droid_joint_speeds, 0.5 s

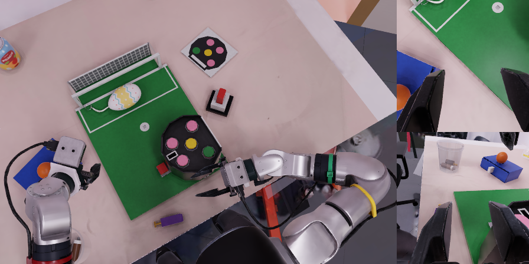R joints -19 -81 41 -34 51 -14 24, 210 -35 135, 28 94 -19, 96 -25 16, 36. L joints -82 65 -50 13 -51 64 -43, 381 156 147, 43 -41 -80, -71 -71 -2, 53. Camera 93 36 915, 27 -17 -95, -52 -85 0

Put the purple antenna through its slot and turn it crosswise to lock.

[-0.27, 0.22, 0.21, -0.30, 0.02, 0.79, -0.36, 0.56, 0.36, 0.06, 0.27, 0.15, -0.12, -0.11, 0.35, 0.34]
